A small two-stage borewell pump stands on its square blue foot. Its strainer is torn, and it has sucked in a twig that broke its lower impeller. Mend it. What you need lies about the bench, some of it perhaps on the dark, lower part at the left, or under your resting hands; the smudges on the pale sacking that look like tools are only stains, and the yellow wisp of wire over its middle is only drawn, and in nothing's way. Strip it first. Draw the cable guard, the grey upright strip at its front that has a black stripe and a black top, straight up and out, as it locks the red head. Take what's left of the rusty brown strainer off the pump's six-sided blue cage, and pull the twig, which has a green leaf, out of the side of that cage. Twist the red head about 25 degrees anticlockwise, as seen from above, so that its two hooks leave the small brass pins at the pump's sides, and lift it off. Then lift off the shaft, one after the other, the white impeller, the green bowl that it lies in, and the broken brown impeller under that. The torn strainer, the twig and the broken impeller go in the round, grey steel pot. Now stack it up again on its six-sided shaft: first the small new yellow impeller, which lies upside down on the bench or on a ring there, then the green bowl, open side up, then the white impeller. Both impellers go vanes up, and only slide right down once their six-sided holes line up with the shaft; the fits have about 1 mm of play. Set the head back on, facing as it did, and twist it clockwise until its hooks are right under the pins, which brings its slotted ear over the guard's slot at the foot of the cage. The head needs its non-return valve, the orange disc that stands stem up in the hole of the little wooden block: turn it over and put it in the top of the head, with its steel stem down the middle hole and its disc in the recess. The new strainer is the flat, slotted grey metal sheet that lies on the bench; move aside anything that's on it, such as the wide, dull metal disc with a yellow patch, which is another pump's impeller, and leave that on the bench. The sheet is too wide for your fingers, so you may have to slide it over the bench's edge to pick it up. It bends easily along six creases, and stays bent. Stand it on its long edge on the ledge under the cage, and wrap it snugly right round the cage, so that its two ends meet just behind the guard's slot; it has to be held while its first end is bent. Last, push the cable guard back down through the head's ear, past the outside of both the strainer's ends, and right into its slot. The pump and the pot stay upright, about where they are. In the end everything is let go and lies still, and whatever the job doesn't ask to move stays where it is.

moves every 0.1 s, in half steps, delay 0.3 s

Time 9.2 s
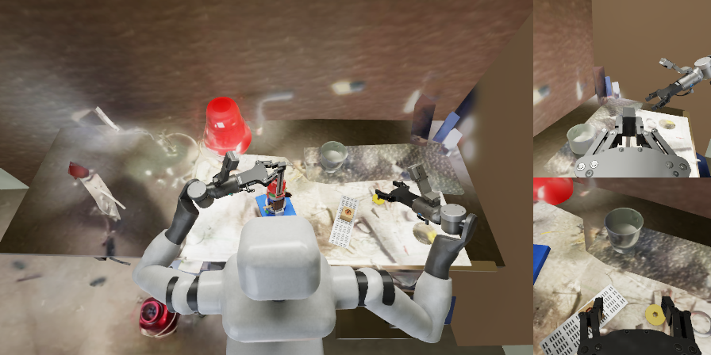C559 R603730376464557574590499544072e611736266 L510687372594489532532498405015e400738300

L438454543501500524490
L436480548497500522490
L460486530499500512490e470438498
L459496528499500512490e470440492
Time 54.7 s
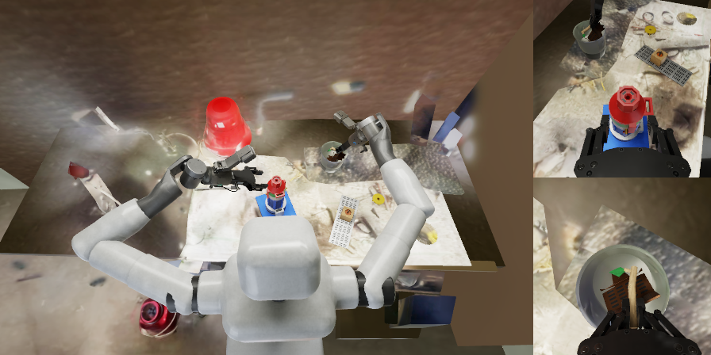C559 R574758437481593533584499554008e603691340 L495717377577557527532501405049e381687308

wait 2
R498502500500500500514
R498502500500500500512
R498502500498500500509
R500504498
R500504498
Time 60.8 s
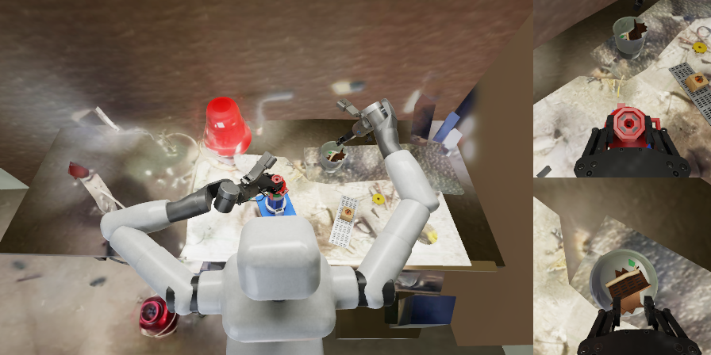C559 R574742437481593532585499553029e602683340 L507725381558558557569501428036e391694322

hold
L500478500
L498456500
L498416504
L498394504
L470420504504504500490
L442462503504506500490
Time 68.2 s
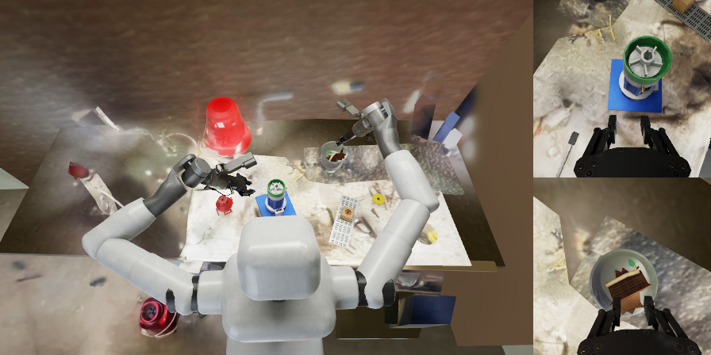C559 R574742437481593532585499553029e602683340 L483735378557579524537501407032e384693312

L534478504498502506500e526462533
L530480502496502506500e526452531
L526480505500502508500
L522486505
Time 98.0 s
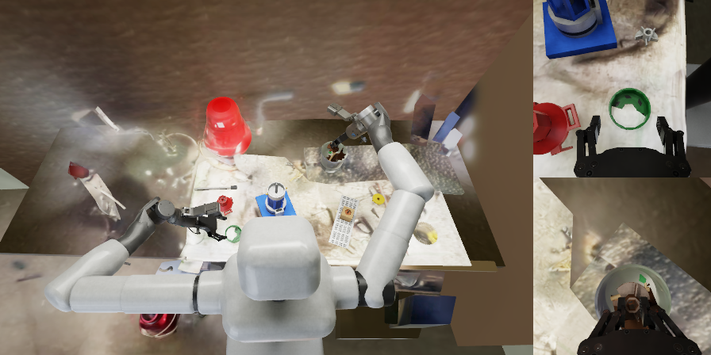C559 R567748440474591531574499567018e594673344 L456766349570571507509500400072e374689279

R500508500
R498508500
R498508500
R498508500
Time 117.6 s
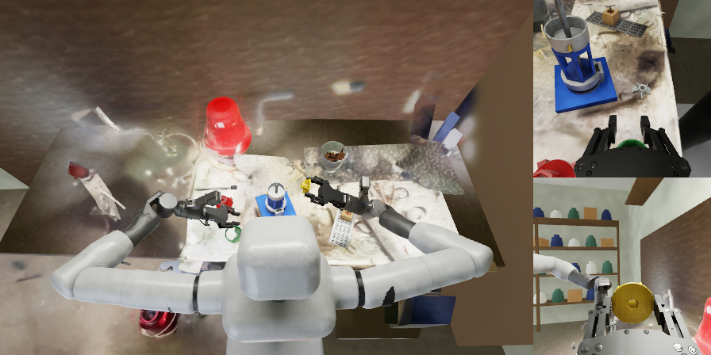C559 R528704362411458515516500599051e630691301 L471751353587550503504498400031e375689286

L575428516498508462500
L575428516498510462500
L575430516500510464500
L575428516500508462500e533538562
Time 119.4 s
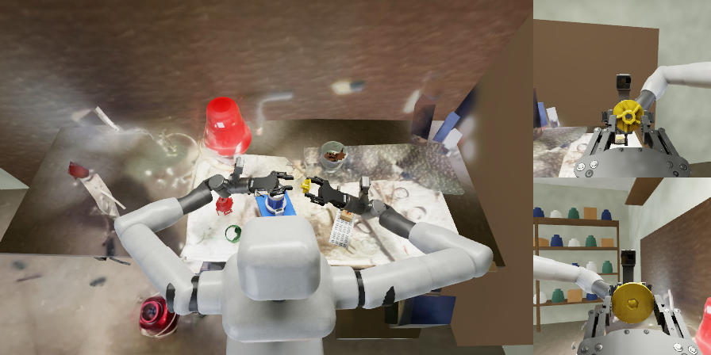C559 R528704362411458515516500599051e630691301 L519700364593466486485501401031e396704325

L516502497
L516502497
L514504497
L514504497
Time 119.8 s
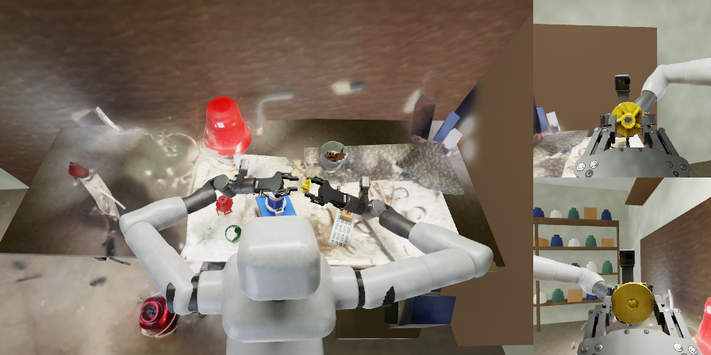C559 R528704362411458515516500599051e630691301 L522700363593466484485505401031e398705327

L512504497
L506504498500500500470
L502502500500500500470
L500502500500500500482
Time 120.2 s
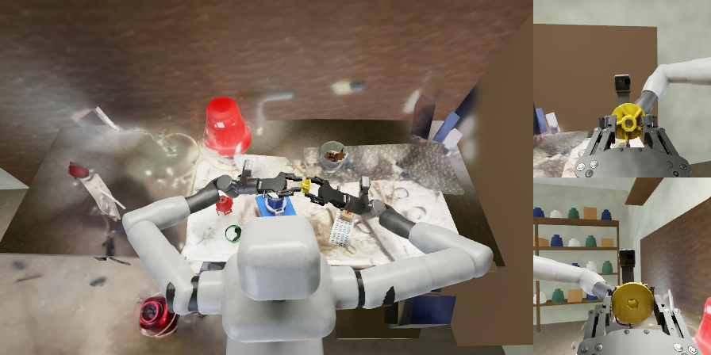C559 R528704362411458515516500599051e630691301 L525701362593466484485505401031e400705329

L500502500500500500483
L500502500500500500483
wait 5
R500500500500500500518
R500500500500500500518
R500500500500500500515
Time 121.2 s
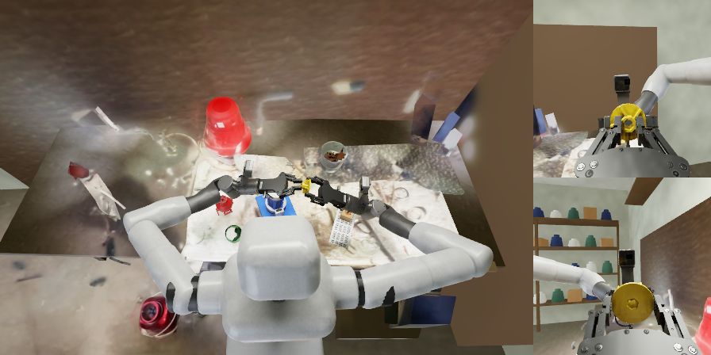C559 R528704362411458515516500599051e630691301 L526701362592465484485506401018e400705329

hold
hold
hold
hold
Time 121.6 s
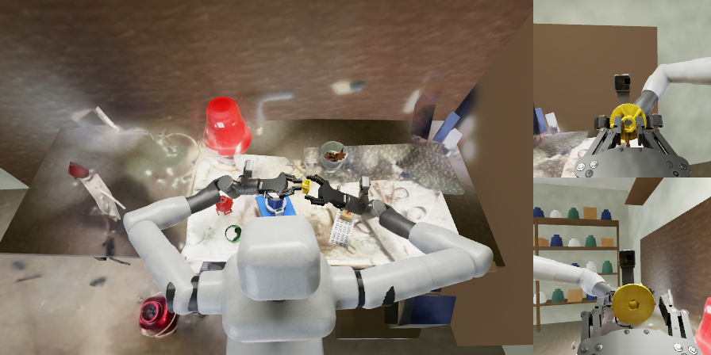C559 R528704362411458515516500599067e630691301 L526701362593465484485505401018e400706329

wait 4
L472500508500500506490
L443500515501498512490
L455496516500496508490
L479502511501496516490
L489512511502496530490
L487514517502494536490
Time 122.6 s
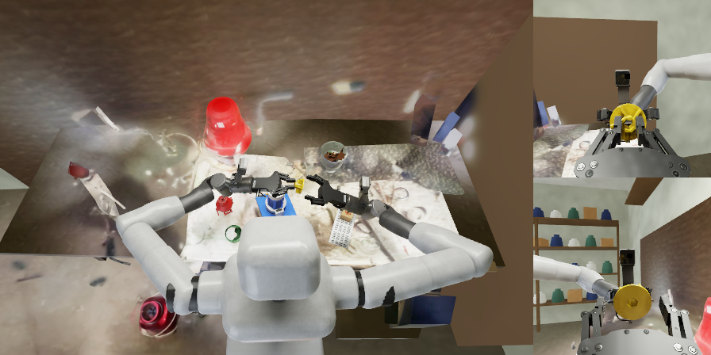C559 R528704362411458515516500599067e630691301 L520702364594470485485505401018e396702326

L489514517502494536490
L489516517502492536490
L487514517502492536490
L487514517502494536490e494474492
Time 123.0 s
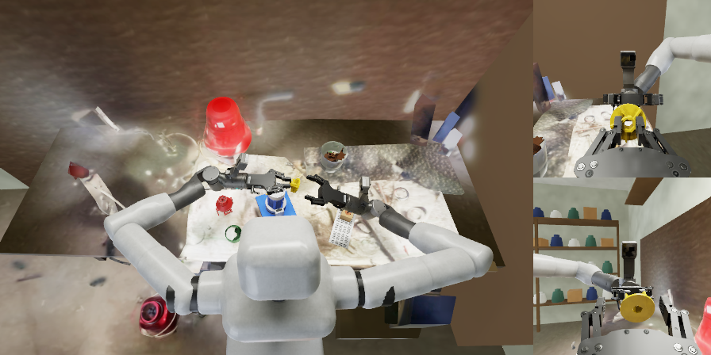C559 R528704362411458515516500599067e630691301 L517704366598488487487502401018e392697323

L489514519502494536490e498476498
L489512519502494534490
L489512517502494534490
L491516517502494536490
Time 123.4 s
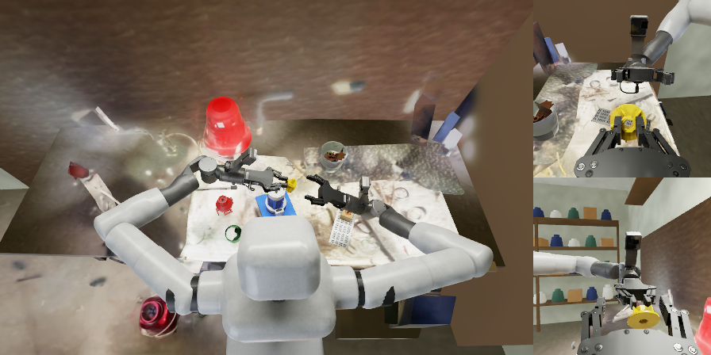C559 R528704362411458515516500599067e630691301 L515710369598515492492499400018e390689321

L491516517502494536490
L491514517502494536490
L491514519502494536490
L491516519502494536490
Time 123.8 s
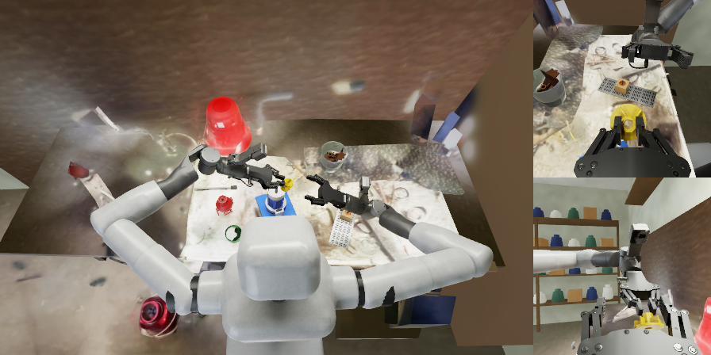C559 R528704362411458515516500599067e630691301 L512714373590543496497498400018e391682323

L489516519502494536490
L491514517502496534490
L493510514502496528490e529478520
L495508512501496522490e525484517
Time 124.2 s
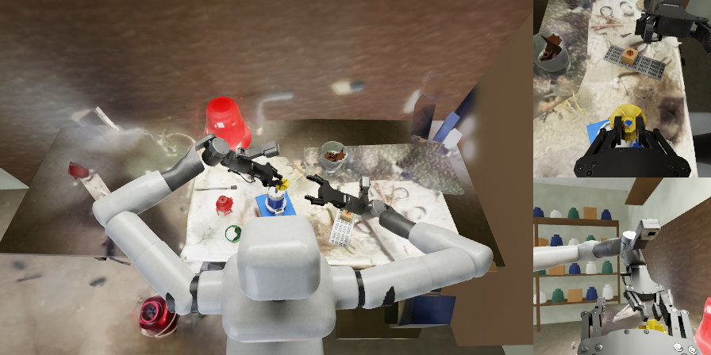C559 R528704362411458515516500599067e630691301 L510719376575566500502498400018e396674326

L498502506501498510490
L496504506501498512490
L492510508499496518490
L495508510501498520490
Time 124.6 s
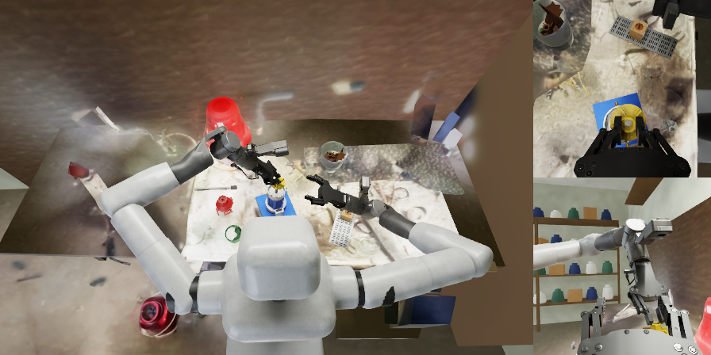C559 R528704362411458515516500599067e630691301 L508721378562579503505499400018e402669330

L495506510501498516490
L498502506500498508490
hold
hold
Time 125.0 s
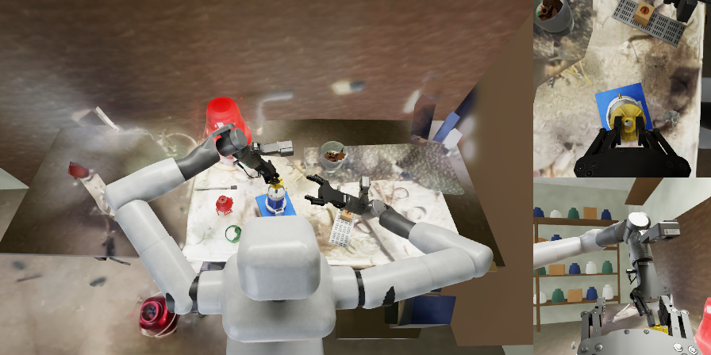C559 R528704362411458515516500599067e630691301 L507723380553585503507500400018e406666332

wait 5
L502506500502502500490
L504512498504502500490
L504512496504502500490
L502512496
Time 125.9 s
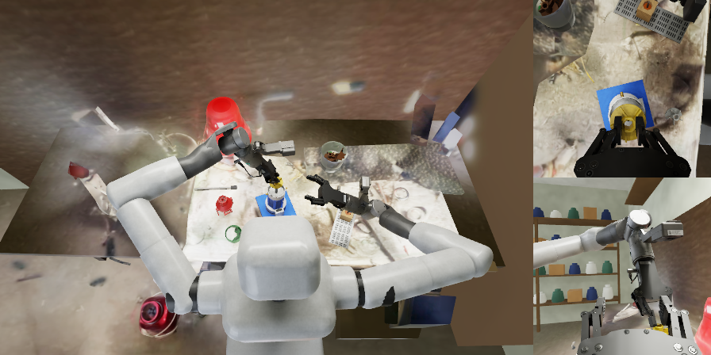C559 R528704362411458515516500599067e630691301 L507724381550587504507501400018e407665333

L502512498
L500516500
L500516498
L500516498e502496500
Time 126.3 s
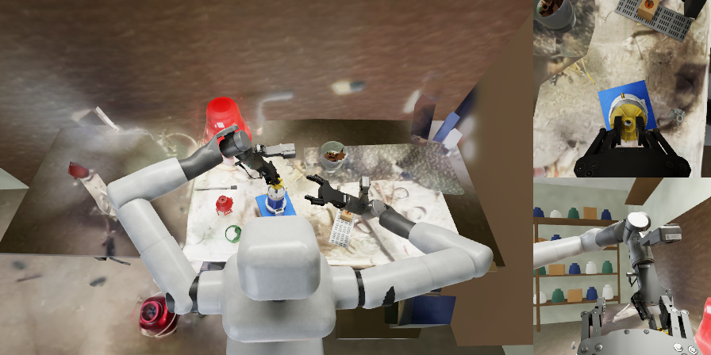C559 R528704362411458515516500599067e630691301 L508726380550586506507503400018e407665333

L500516498e502496500
L498516500
L500516500
L500512500
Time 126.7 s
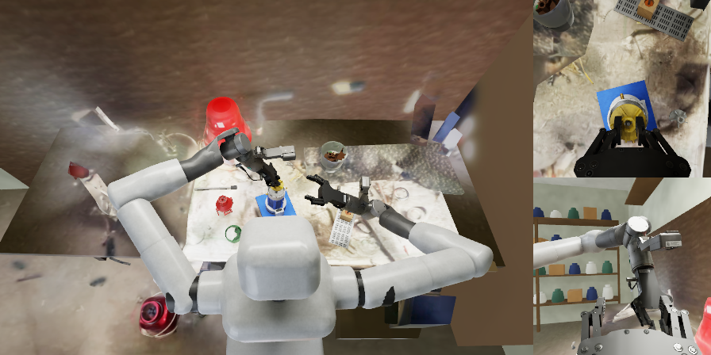C559 R528704362411458515516500599067e630691301 L508729380550586506507503400018e407666333

L500512500
L500514500
L500514500
L500514500
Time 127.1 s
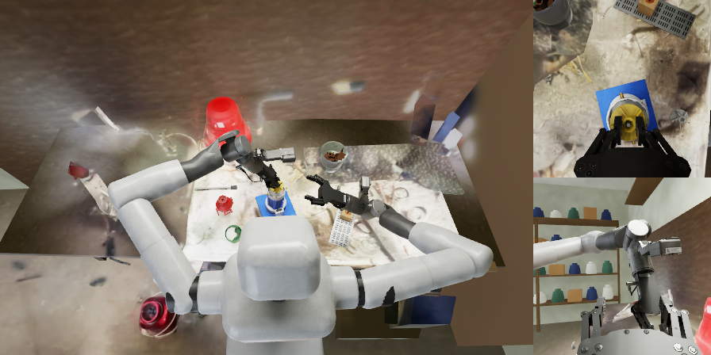C559 R528704362411458515516500599067e630691301 L507731380550586506507503400018e407666333

L500514500
L500514500
L500514500
L500516500
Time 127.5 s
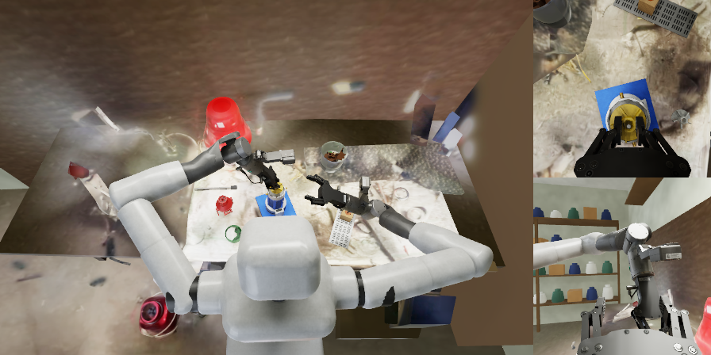C559 R528704362411458515516500599067e630691301 L507733380550587506507503400018e407668334

L500514500
L500514500
L500514500
L500512500
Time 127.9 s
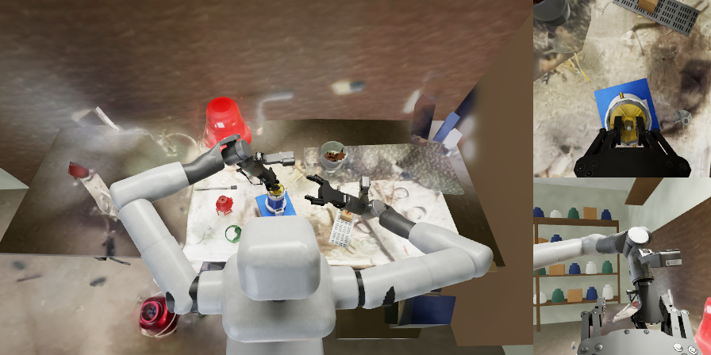C559 R528704362411458515516500599067e630691301 L507736380550587506507503400018e407669334

L500514500
L500516500
L500514500
L500514500
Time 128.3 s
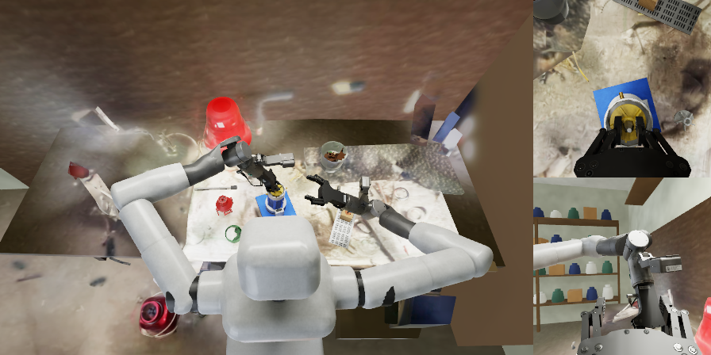C559 R528704362411458515516500599067e630691301 L507738380550587506507503400018e407670334

L500516500
L500514500
L502506500
hold
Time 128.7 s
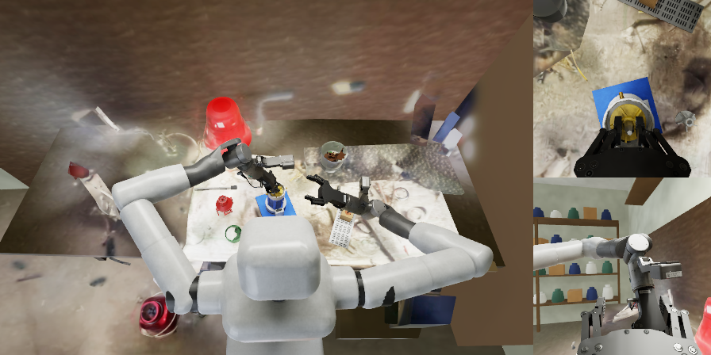C559 R528704362411458515516500599067e630691301 L507741380550586506507503400018e407671335

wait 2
L500502500500500500514
L500502500500500500511
L500502500500500500509
hold
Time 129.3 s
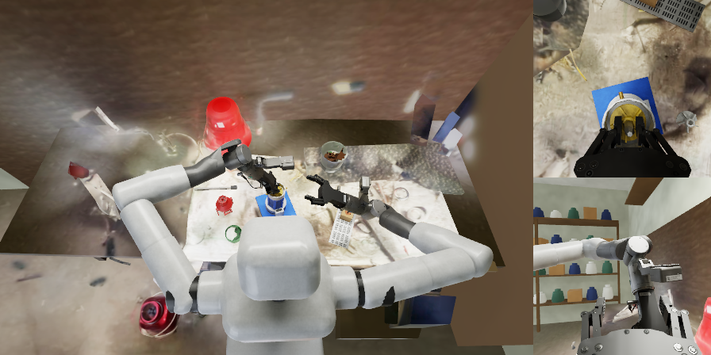C559 R528704362411458515516500599067e630691301 L507742380550586506507503400019e407671335

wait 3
L500470498
L500440498
L500420502
L496420502
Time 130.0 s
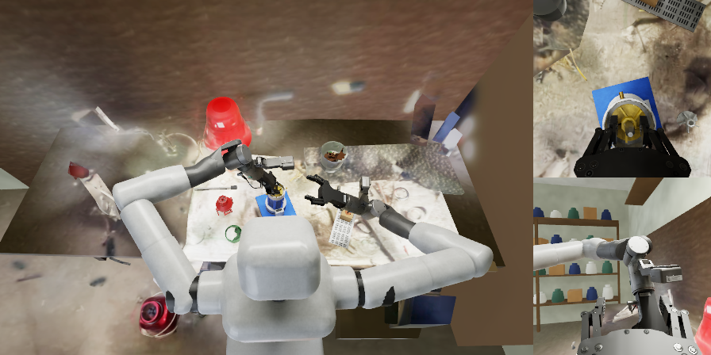C559 R528704362411458515516500599067e630691301 L507742380550587505507502400028e407671334

L473460485502500496500
L450498473502500494500
L440522463500500494500
L442526463500498494540
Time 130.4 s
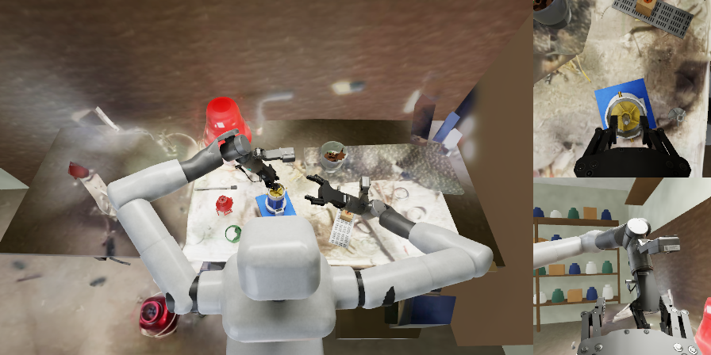C559 R528704362411458515516500599067e630691301 L506729379550586505506503400028e405666332

L442528461498498494540
L442528461498500494532
L465518476498500496513e466528464
L465518476500498496500e468530462
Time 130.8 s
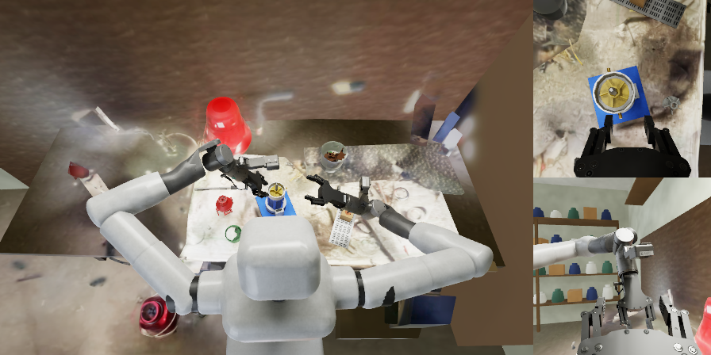C559 R528704362411458515516500599067e630691301 L496731374554584506507503400041e395669324

L454522468500500492500
L444528461498500492500
L465518476
L465518476498498496500
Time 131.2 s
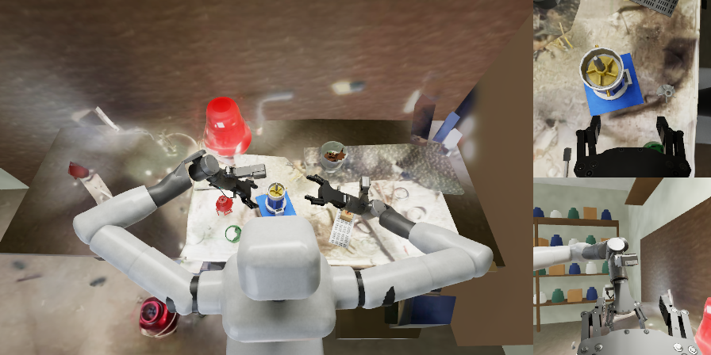C559 R528704362411458515516500599067e630691301 L486736367557582506507503400072e386675313

L452524469500500494500
L442530461498498494500
L467518474
L469522478500498494500
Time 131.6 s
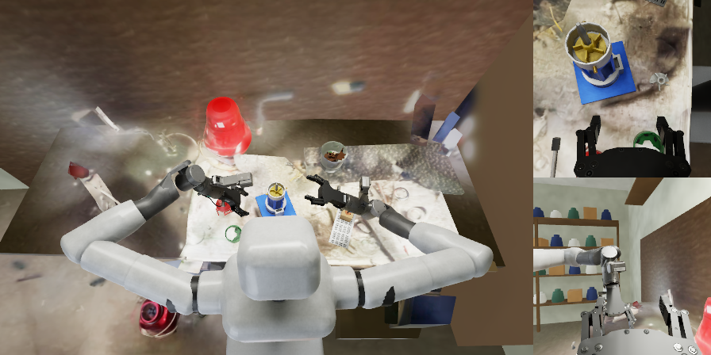C559 R528704362411458515516500599067e630691301 L477741362560580506507502400072e380679303

L458532472500500492500
L448542465498498492500
L471524478
L481536483498498496500
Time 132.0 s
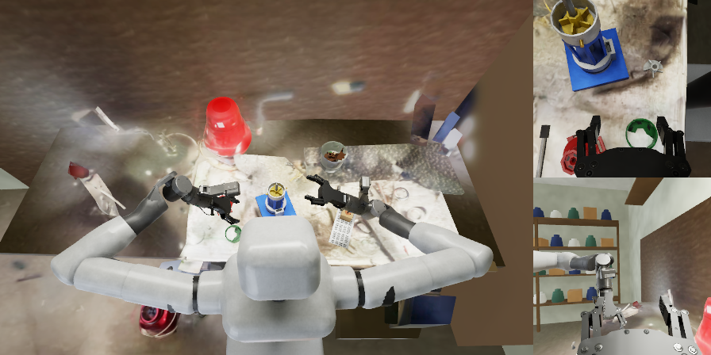C559 R528704362411458515516500599067e630691301 L469745357563577506507502400072e376684291

L479554483500500494500
L473564483496498494500
L481542489
L490534493498498496500
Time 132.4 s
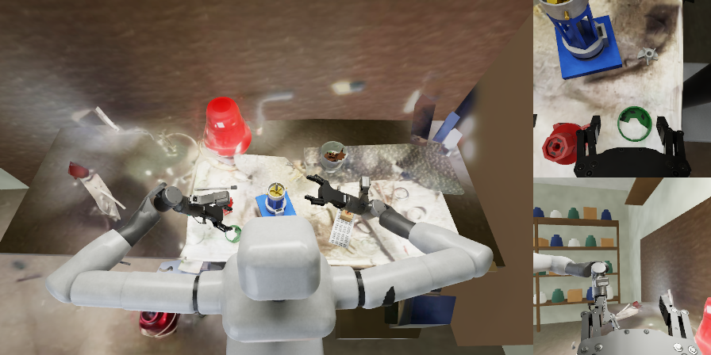C559 R528704362411458515516500599067e630691301 L462753352566575507507502400072e375687282

L492534496
L490536495498498498500
L494528496500500498500
L496524496
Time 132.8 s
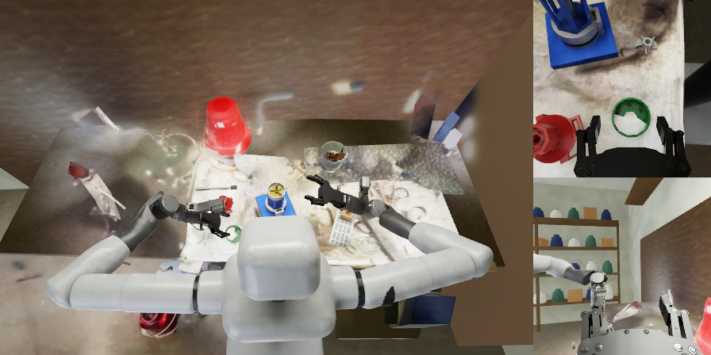C559 R528704362411458515516500599067e630691301 L460761351568573506508501400072e374688280

L496520498498500498500
L498516498
L498514498
L498514498500500498500
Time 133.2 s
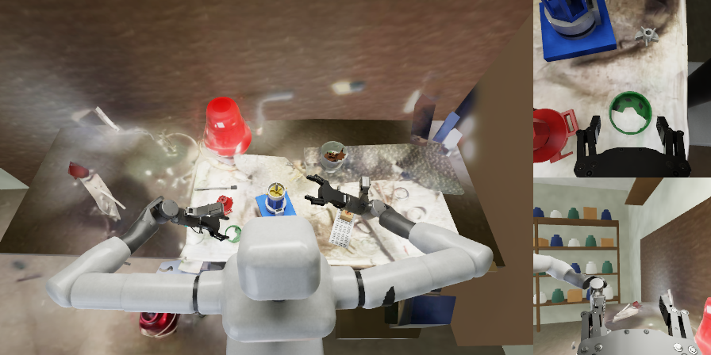C559 R528704362411458515516500599067e630691301 L458767350569572506508501400072e374688281

L496516498
L496510498
hold
hold
